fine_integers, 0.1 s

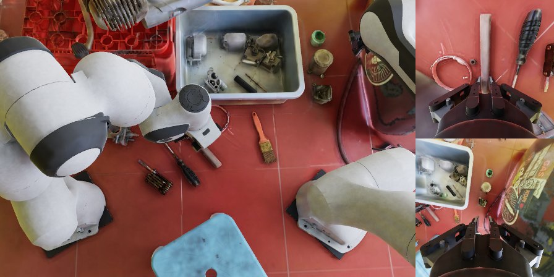R 339 -396 323, 0 1 -100, 21 -98 -1, 24. L 219 35 22, 6 5 -100, -65 76 0, 19. Camera -138 11 1185, 28 -3 -96, -1 -100 2
33947,-39571,32325,-31191,-3234,26,2448,21852,3510,2245,-10688,28712,424,1860

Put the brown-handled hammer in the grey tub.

33953,-39579,32342,-31190,-3220,14,2458,21779,3544,5058,-10694,28713,427,0
